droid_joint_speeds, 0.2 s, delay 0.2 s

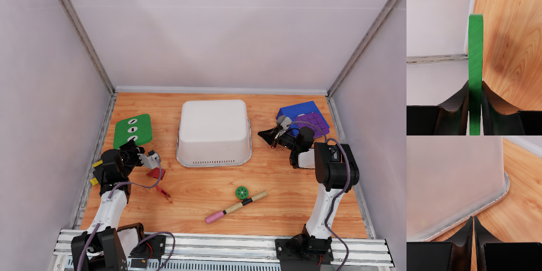R joints -3 124 52 63 -58 -7, 465 -185 59, 56 82 -9, 83 -56 -2, 0. L joints 14 63 24 18 25 85, 352 354 150, 92 -21 -34, -38 -18 -91, 13. Camera -89 48 970, 51 3 -86, 3 -100 -1

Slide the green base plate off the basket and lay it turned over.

[0.00, 0.00, 0.00, -0.01, 0.00, 0.00, 1.00, 0.01, 0.13, -0.08, 0.22, 0.02, 0.00, 1.00]
